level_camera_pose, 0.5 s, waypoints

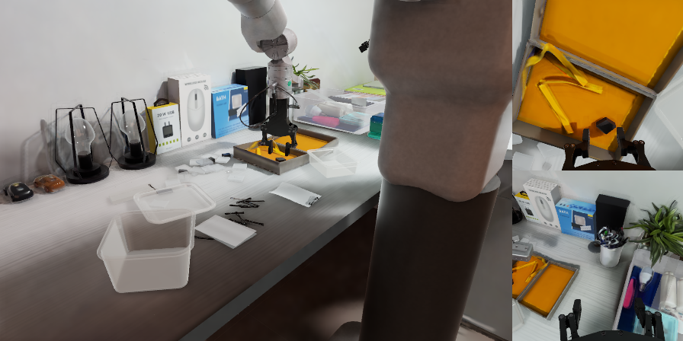R 318 81 1121, -77 56 31, 34 -4 94, 70. L 58 313 885, 2 100 5, 94 0 -34, 37. Camera 361, 0 39 92, 100 0 0
R579520530423556531534496594070 L515578471502600505594500466037

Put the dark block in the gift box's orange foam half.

L486577483498600509559509420025
